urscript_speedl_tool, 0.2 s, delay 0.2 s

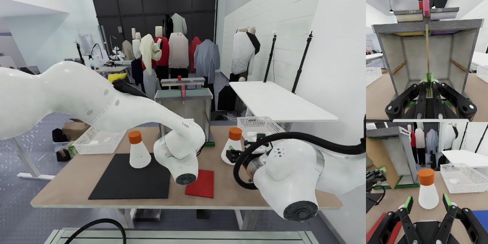R 229 416 530, -2 23 97, 100 0 2, 81. L -7 395 693, -1 -3 100, 100 1 1, 5. Camera 547, -2 47 88, 100 4 0

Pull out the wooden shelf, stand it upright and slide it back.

speedl(in_tool([0.000, 0.000, 0.000, 0.00, 0.00, 0.00]), a=5) # right
rq_move(0) # right
speedl(in_tool([-0.003, -0.003, 0.092, 0.00, 0.00, 0.00]), a=5) # left
rq_move(255) # left
